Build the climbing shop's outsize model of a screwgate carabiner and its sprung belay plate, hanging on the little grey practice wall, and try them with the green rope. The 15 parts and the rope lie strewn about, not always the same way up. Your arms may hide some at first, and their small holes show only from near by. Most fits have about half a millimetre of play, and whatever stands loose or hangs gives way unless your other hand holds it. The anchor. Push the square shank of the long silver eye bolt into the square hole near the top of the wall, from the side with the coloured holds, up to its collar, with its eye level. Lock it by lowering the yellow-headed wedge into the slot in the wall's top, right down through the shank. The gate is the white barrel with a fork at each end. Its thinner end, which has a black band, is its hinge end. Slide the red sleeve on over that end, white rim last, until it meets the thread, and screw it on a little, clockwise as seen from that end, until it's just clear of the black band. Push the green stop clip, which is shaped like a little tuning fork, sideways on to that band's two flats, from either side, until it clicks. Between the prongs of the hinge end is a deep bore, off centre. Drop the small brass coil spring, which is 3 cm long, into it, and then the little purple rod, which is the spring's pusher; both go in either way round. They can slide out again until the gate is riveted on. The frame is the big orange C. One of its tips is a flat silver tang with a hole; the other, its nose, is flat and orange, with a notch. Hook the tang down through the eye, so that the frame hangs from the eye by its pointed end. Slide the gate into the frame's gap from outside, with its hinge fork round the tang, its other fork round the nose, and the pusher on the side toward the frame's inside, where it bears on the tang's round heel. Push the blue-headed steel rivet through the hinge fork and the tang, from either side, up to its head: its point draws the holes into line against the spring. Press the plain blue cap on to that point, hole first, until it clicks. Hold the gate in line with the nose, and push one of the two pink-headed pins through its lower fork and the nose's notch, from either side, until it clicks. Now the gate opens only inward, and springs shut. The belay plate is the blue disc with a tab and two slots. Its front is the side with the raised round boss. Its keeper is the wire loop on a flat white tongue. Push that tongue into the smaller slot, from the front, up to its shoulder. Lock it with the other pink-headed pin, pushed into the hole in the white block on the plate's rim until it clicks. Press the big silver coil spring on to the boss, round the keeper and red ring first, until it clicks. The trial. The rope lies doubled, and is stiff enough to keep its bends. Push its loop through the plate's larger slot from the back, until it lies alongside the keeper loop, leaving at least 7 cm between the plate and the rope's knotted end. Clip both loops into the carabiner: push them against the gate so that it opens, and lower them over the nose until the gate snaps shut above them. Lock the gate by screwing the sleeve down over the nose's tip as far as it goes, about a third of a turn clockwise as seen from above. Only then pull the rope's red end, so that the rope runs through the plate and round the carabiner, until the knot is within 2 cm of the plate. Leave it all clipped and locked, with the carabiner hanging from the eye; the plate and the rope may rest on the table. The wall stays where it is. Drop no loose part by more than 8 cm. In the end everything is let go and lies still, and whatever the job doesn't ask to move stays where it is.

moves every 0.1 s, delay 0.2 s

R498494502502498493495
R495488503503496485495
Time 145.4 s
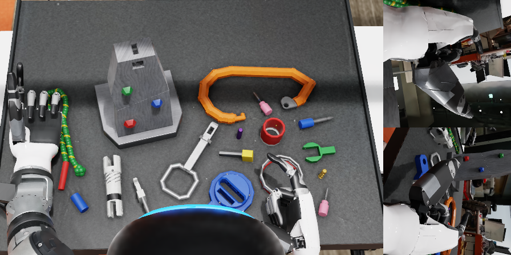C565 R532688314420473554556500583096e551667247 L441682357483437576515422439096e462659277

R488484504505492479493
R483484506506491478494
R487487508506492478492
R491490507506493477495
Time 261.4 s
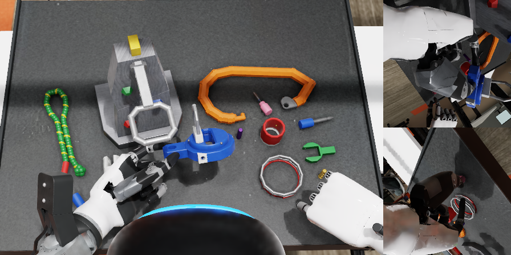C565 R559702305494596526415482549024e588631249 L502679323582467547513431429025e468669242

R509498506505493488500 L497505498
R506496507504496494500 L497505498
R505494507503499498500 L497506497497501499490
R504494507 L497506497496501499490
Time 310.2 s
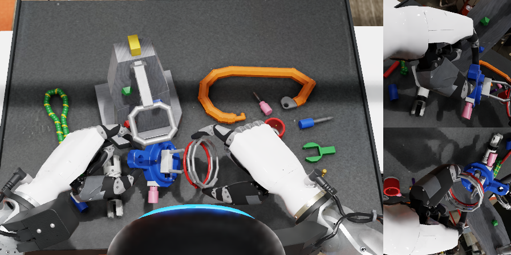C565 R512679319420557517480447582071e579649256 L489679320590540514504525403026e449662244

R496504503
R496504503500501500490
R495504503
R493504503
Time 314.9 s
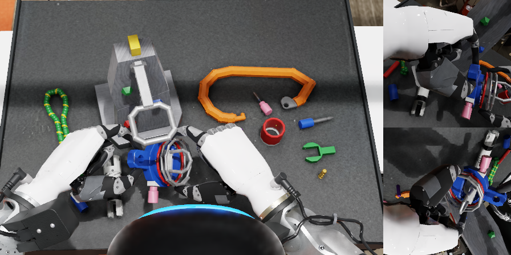C565 R503685322418554519483445582071e571656260 L489679320590540514504525403026e449662244

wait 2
R499501500
R499502500
R499502500
R499501500
R498501500
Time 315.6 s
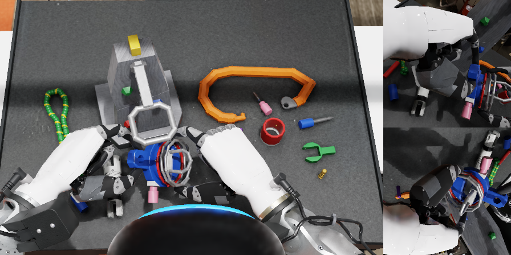C565 R503686322418554519483446582071e571657260 L489679320590540514504525403026e449662244

R498501500
R499502500
R499502500
R499503500
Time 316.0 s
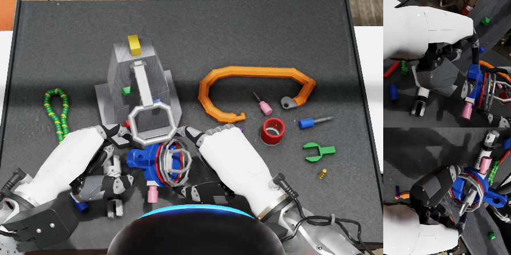C565 R502686322418554519483445582071e570657260 L489679320590540514504525403026e449662244

R498503500
R498503500
R498503500
R498503500
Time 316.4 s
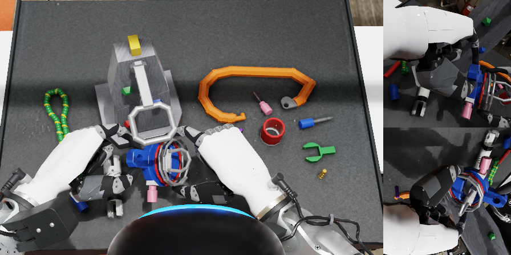C565 R502686322418554520484445582071e570657260 L489680320590540515504525403026e449662244

R498503500
R499504500
R499504500
R499504500
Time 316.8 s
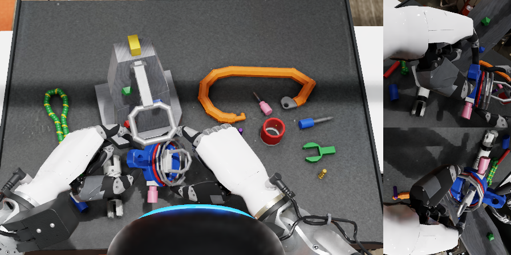C565 R501686322418554519483445582071e569657261 L489680320590541514504525403026e449662244

R498504500
R498504500
R499504500
R500503499 L502499499
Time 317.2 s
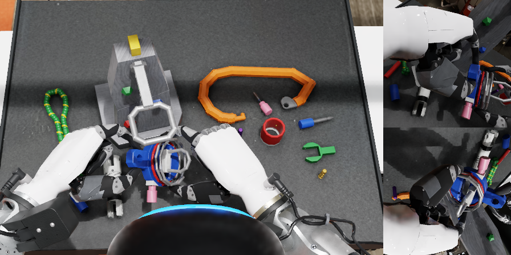C565 R501686322418554520484445582071e569657261 L488680320590541515504525403026e448662244

R500503499 L502499499
R500503499 L501499499
R500503499 L501499499
R500503499
R500503499
R500503499
R500504499
R499504499
R499504499
R498504499
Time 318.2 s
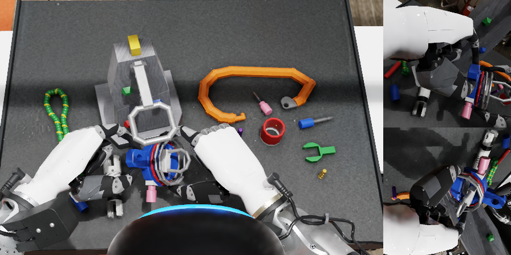C565 R501687322418554520483445582071e569658261 L489680320590541514504525403026e448662244

R498504500
R498504500
R498504500
R499504500
R498504500
R498504499
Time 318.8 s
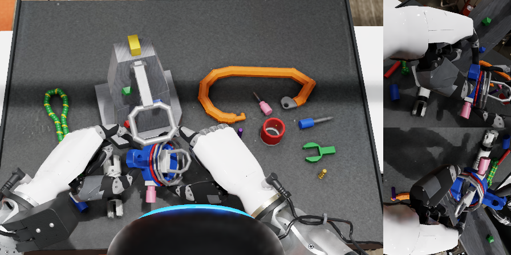C565 R500687323418554520483445582071e568658261 L489680320590541514504525403026e448662244

R498504499
R499504499
R499504499
R499504499
R499504499
R499504499
R499504499
R499504499
R499504499
R499504499
R500503499
R502502499
R502501498
R503501498
R504501498
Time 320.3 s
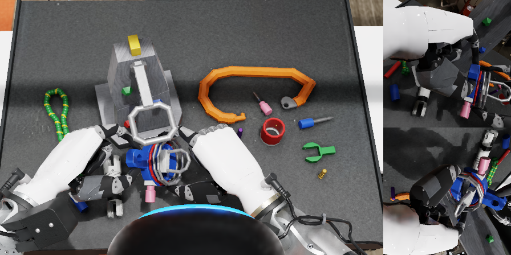C565 R500687323418554520483444581071e568658261 L489679320590540514504525403026e448662244

R504500498
R504500498
R503500499
R503501500 L498501501
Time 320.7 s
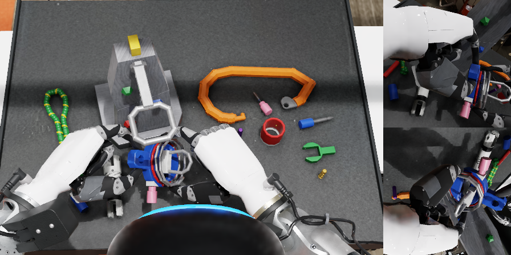C565 R501687322418554519482445581071e569657261 L489679320591540513503525403026e449662244

R502501500 L498501502
R502501500 L498501501
R502501500 L498501501
R502501499 L498501501
R502501500 L498502501
R502501500 L498502501
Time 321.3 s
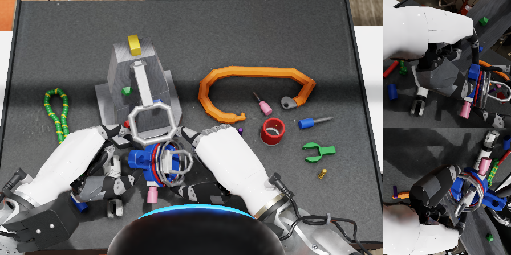C565 R501686322418554519482445581071e569657261 L489679320591540513503526403026e449662244

R501502500 L498502501
R501502500 L498502501
R501502500 L498502501
R501502500 L498502501
R501502500 L498502501
R501502500 L498502501
R501501500 L498502501
R501501500 L498502501
L498501501
L498501501
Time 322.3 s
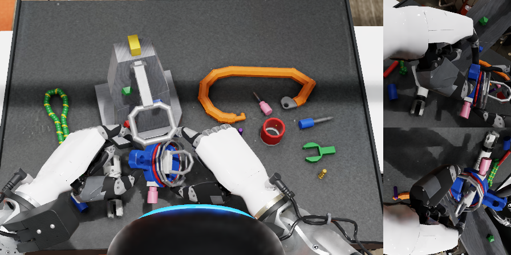C565 R501687322418555519482445582071e569657261 L489679320591540513503526403026e449662244

L498501501
L498501501
L498501501
L498501501
L498501501
L498501501
L498501501
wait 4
R500500500
R499501501
R497502501
R497502501
R497502500
R497502500
R496503500
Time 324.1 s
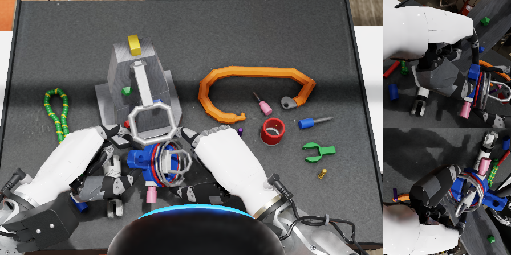C565 R501687322418554519484446583071e569658261 L489680320590540514504525403026e449662244

R496503500
R497503500
R497502500 L502499499
R497502500 L502499499
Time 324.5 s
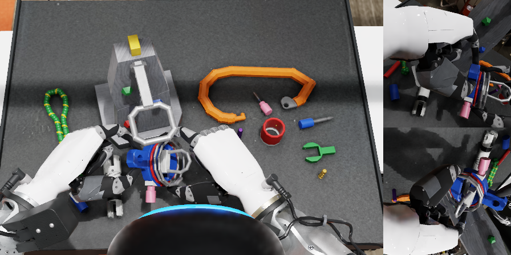C565 R500687322418554520484446583071e568658261 L489680320590540514504525403026e448662244

R498502499 L502499499
R498502499 L502499499
R498502499 L502499499
R498502499 L502499499
R498502499 L502499499
R498502499 L502499499
R498502499 L502499499
R498502499 L502499499
R498502499 L502499499
R498501499 L502498499
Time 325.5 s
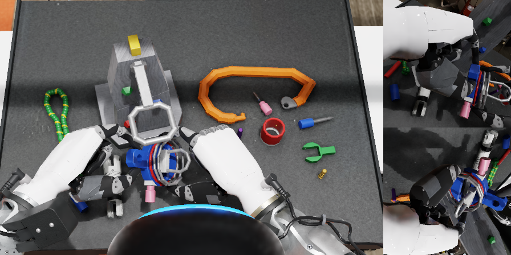C565 R500687323418554520484445582071e568658261 L488680320590541515505525403026e448662244

R499501499 L502498499
L502498499
L502498499
L502498499
R499501499 L502498499
L502498499
L502498499
L502499499
L502498499
L502499499
R500500499 L502499499
R502499498 L502499499
R502499499499500500515 L502499499
R501499499499500500515 L502498499
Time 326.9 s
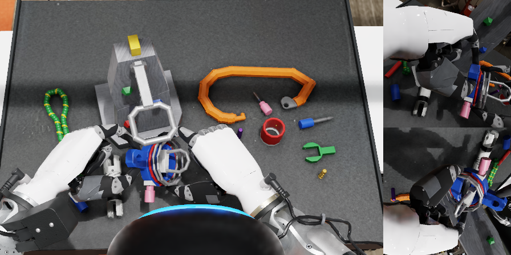C565 R500688323418554519483445582071e568658261 L488680320590541514504525403026e448662244

R501499499499500501513
R500497500
R500496500 L495504504498496500490
R500496500 L494504504498496500490
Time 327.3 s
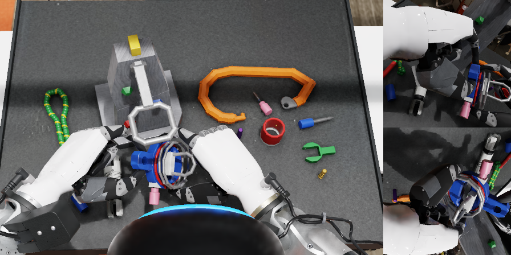C565 R500689322419556518482447583075e568658261 L490678319591540512501527404026e449662244

R500496500 L495504504498497500490
R499495500501500502511 L495503504499497501490
R499495500501500502511 L495503504498497501490
R500495500501500502507 L495504503498497501490
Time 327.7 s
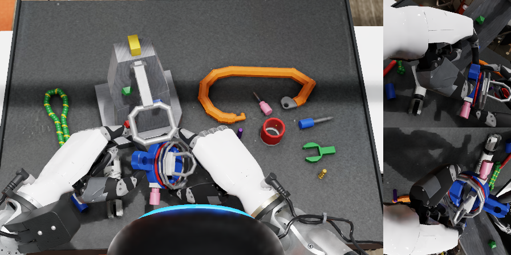C565 R501689322419556518482447583079e568658261 L490678319591539513502527404026e449663244

R499495500 L495504502
R499495500 L495504502
R500495500 L495504502
R500495500 L495504502
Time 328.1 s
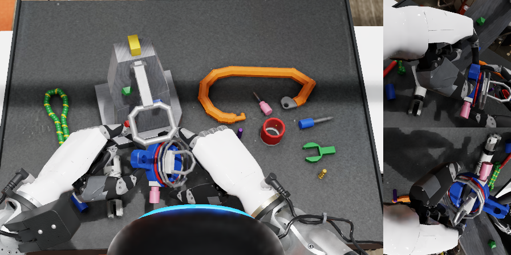C565 R501689322419556518481447583083e568658261 L490678320591540513503526403026e449663244

R499495500 L495504502
R500495500 L495504502
R500495500 L496504502
R499495500 L497503501
R500495500 L498503501
R500495500 L498503500
R500495500 L498502500
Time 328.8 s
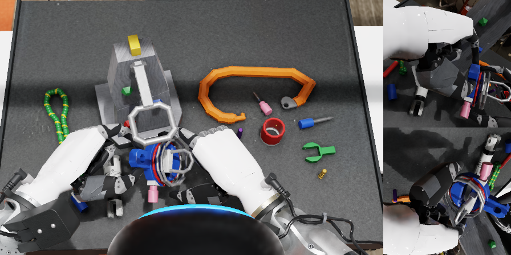C565 R501689322419556518481447583083e568658261 L490679320591540514504525403026e449663244

R499495500 L498502501
R499495500 L499502501
R500495501 L499502500
R500496500 L499502500
R500496500 L499502500
R500496501 L499502501
R500496501 L499502501
R500496501 L499502500
R500496501
R500496501
R500496501
R500496501
R500496501
R500496501
R500496501
R500496501
R500497501
R500497501
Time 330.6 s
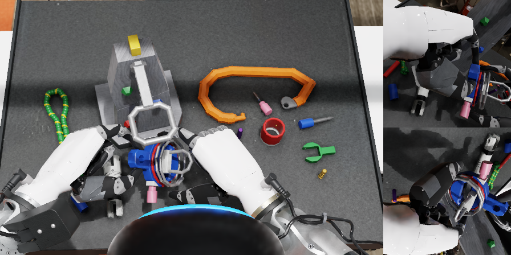C565 R500688322419556518481446582083e568658261 L489679320590540514504525403026e449662244

R500498501
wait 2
R506495499
R512491498
R515487496498504498500
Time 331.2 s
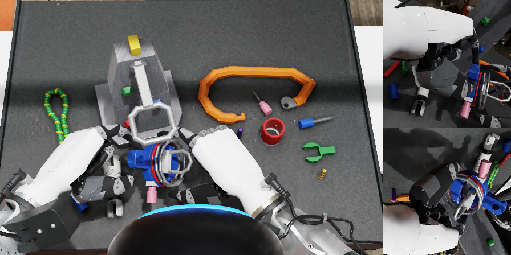C565 R501688322419555518482446582083e569657260 L489679320590540514504525403026e449662244

R513485495495506496500
R509485497494509493493
R507486499493511492493
R504489500491514489490
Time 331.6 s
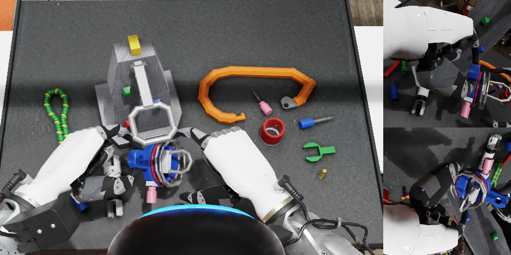C565 R505684320422560520484450585083e572656257 L489679320590540514504525403026e449662244

R504491500490516487492
R503493499490516485490
R502494498489516485493
R503495499490516485490
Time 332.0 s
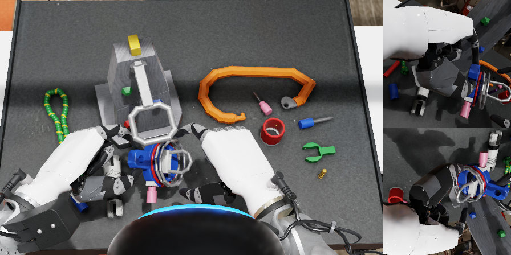C565 R505680320434572523492463593070e570657259 L489679320590540514504525403026e449662244

R504497498490517486494
R506502497493512491500
R507504496496508496500e489500511
R507505498499504498500
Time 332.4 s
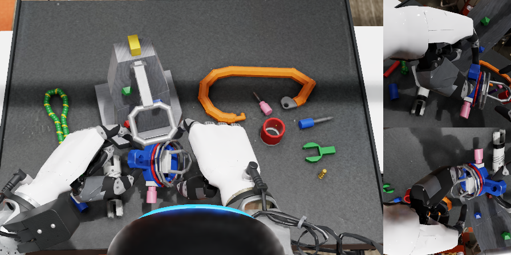C565 R504677320449582524500472596059e563657270 L489679320590540514504525403026e449662244

R503498502
R502499502
R502499503
R501497504
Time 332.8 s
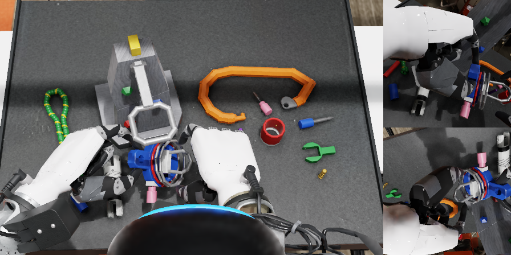C565 R505679318452585522503476597059e560657273 L489679320590540514504525403026e449662244

R501497504
R502497503
R501498503
R501498503
R501497503
R502498503
R502498503
R501497504
R501497504
R502497504
R502497504
R502497504
R501497504
R501497504
R502498503
R502498503
R501497503
R502497503
R502498503
R501497503
R501497503
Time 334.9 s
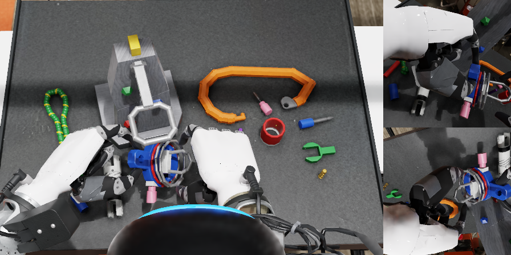C565 R505679318452585523504476597059e560657273 L489679320590540514504525403026e449662244

R501497503
R501497503
R501497503
R501497503
R501497503
R501497503
R501497503
R501497503
R501498503
R501499502
hold
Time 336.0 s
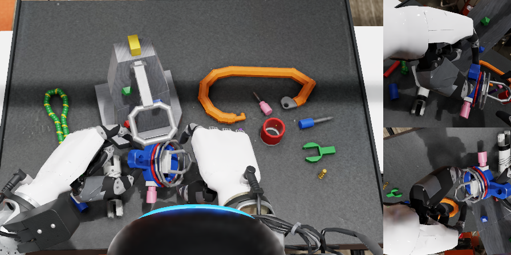C565 R505679319452584524504475597059e560657273 L489679320590540514504525403026e449662244

hold
R499501502
R498502502
R498503503
R498504502e496508489
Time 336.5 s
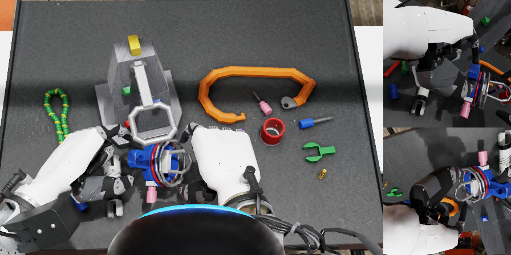C565 R505679319452584525504474596059e560658272 L489679320590540514504525403026e449662244

R499504500e497507490
hold
R502498502
hold
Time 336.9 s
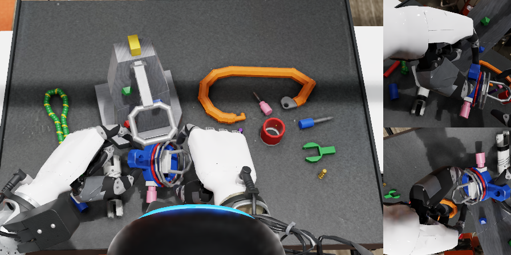C565 R504680320452584524504474597059e559659270 L489679320590540514504525403026e449662244

hold
R501500501501500499500
R502501501
R502501501
hold
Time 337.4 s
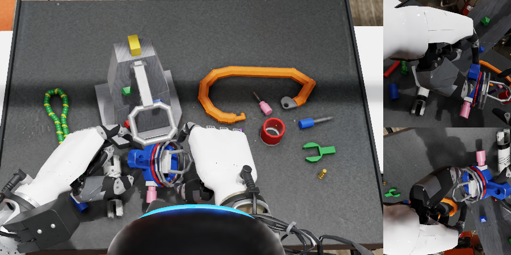C565 R505680320453584525504474596059e559659270 L489679320590540514504525403026e449662244

hold
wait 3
R500502499
hold
hold
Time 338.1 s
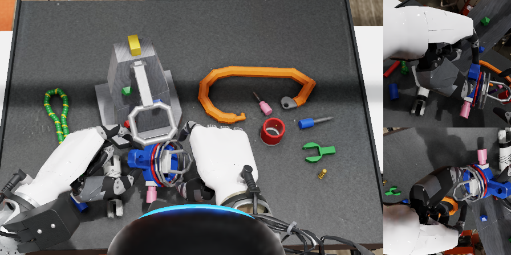C565 R505680320453584525504473596059e559659270 L489679320590540514504525403026e449662244

hold
R500500500500500499460
R500500500500500499460
R500500500500500499472
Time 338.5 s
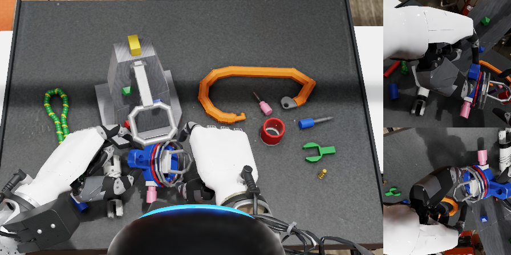C565 R505680320453585525504473596035e559659270 L489679320590540514504525403026e449662244

R500500500500500500472
R500499500500500500472
hold
hold
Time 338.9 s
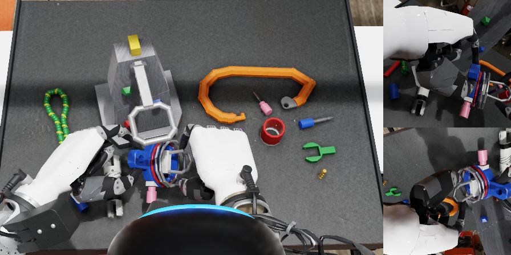C565 R505680320453585525504474596035e559659270 L489679320590541514504525403026e449662244

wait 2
L500499501500500500522
L500499501500500500522
L500500501500500500517
R499498502 L500500500500500500506
R499498502
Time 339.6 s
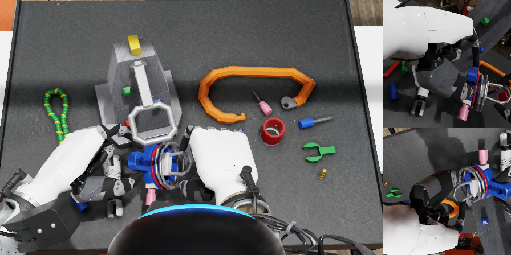C565 R505681319454585524504475597035e559659270 L489679320590540514504525403036e449662244

R499498501
hold
hold
hold
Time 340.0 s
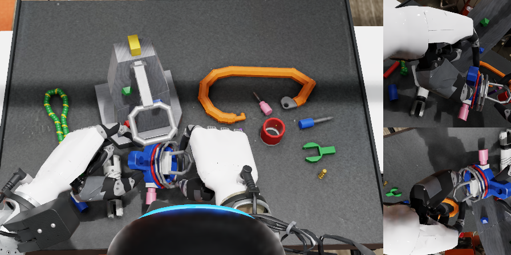C565 R505680320454585525504474597035e559659270 L489679320590540515504525403037e449662244

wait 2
R509502502
R518505503
R525506504500499500490
R524503505501498500490
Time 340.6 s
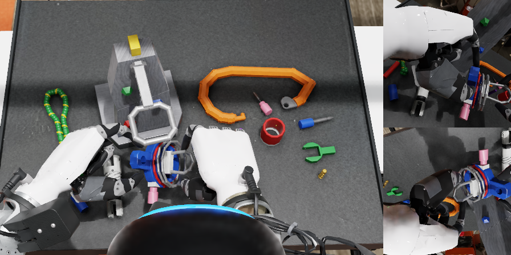C565 R507681320455585525504473596035e561659269 L489679320590540515504525403037e449662244

R528495508502494494490
R531488511502490490490
R531487509502488486490e529475498
R528489506502487485490e524476496
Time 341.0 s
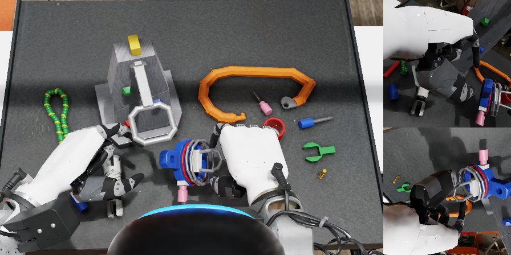C565 R520682323461589525497472596035e571655263 L489679320590540514504525403037e449662244

R525491503503487484490
R527495502503488483490
R525499499502488483490
R525501498502488483490
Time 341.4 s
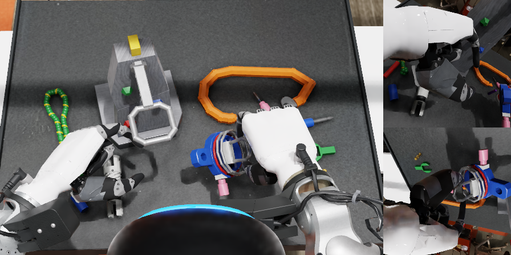C565 R530679325477594524475471592035e579646262 L489679320590540514504525403037e449662244

R524502497502489483490
R522504495502489483490
R520506493503489483490
R520508492503489482490
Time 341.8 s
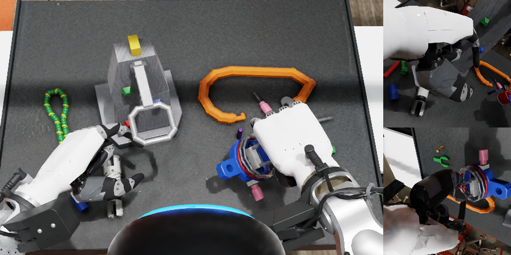C565 R537680323494597524456476586035e584638260 L489679320590540514504525403037e449662244

R518511489503489482490
R517512488503488482490
R515514485503488481490
R511514485503489483490
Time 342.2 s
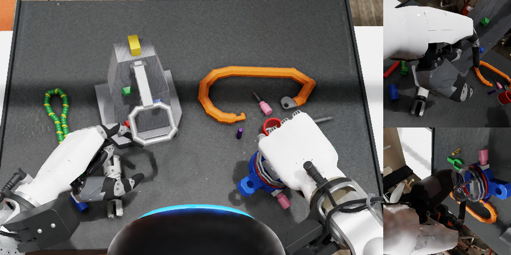C565 R543684319511595529439483577035e586633258 L489679320590540514504525403037e449662244

R508510488502493488490
R506509490501495490490
R505508490500497492490
R503509490500497493490
